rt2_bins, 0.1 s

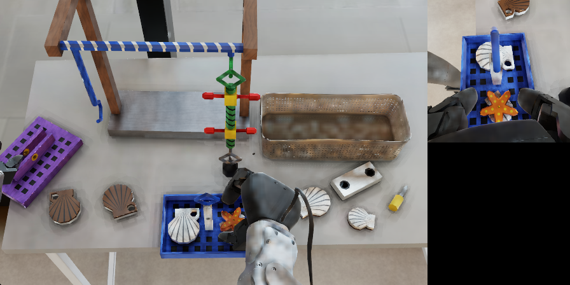R 301 14 37, 1 64 -77, 100 -1 1, 47, tips -23 70 126, -21 125 117, -53 60 56. L 377 368 69, 57 -32 -76, 48 88 -1, 38, tips 4 59 128, 3 105 132, 42 40 58. Camera -3 -1 702, 55 5 -83, 6 -100 -2

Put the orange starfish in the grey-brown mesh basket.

0 128 128 126 128 128 128 113 128 128 128 128 128 128 128 128 128 128 128 128 128 128 128 133 128 128 128 128 128 128 128 128 128
